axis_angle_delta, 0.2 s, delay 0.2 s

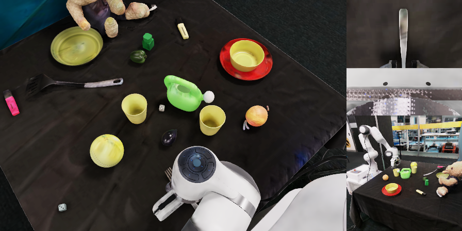R 322 124 30, 0 0 -100, 2 100 0, 31. Camera 244 245 761, 35 -30 -89, -64 -77 1

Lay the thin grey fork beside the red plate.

position: -0.1 -0.2 -1.3; rotation: -0.89 0.43 0.16 0.6; gripper: 3.2
